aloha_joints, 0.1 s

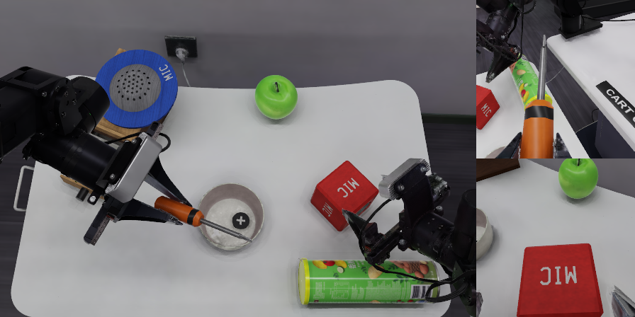R joints -3 87 13 39 -38 -21, 300 -217 116, 66 58 -49, 63 -77 -7, 87. L joints -18 103 73 -73 68 112, 234 63 243, -39 -86 -34, -90 44 -6, 20. Camera 7 0 865, 43 -2 -90, 0 -100 2
[-0.313, 1.806, 1.271, -1.280, 1.184, 1.950, 0.23, -0.047, 1.519, 0.220, 0.676, -0.665, -0.366, 0.99]

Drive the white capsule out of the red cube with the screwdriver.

[-0.313, 1.806, 1.271, -1.280, 1.184, 1.950, 0.00, -0.081, 1.520, 0.216, 0.651, -0.680, -0.446, 1.00]
